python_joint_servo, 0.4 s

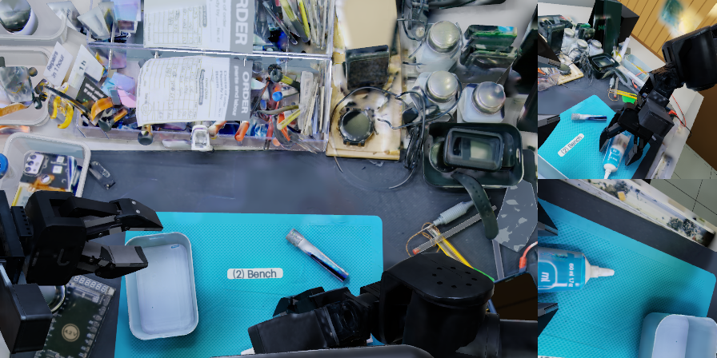R joints -23 -41 82 -122 7 49 38, 187 -19 19, -10 44 -89, 97 25 1, 63. L joints -58 82 -92 -118 -3 -32 -23, 290 142 242, 5 -84 -54, -61 40 -68, 45. Camera 132 16 1118, 24 -1 -97, -5 -100 0
right.servo_j([-0.409, -0.719, 1.429, -2.127, 0.123, 0.847, 0.669])
right.gripper.move(0.063)
left.servo_j([-1.018, 1.426, -1.613, -2.067, -0.056, -0.550, -0.406])
left.gripper.move(0.045)

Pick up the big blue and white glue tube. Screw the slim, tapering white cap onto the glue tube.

right.servo_j([-0.405, -0.715, 1.432, -2.127, 0.120, 0.842, 0.672])
right.gripper.move(0.064)
left.servo_j([-1.019, 1.427, -1.611, -2.065, -0.055, -0.548, -0.406])
